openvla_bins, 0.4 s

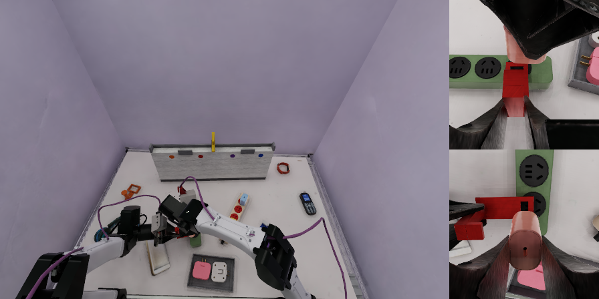R -133 317 759, -14 32 94, 97 -13 19, 29. L -193 338 781, 93 4 36, 23 71 -66, 16. Camera 880, 3 -69 -72

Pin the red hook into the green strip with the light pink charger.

128 128 128 128 128 128 0 128 128 128 128 128 128 0
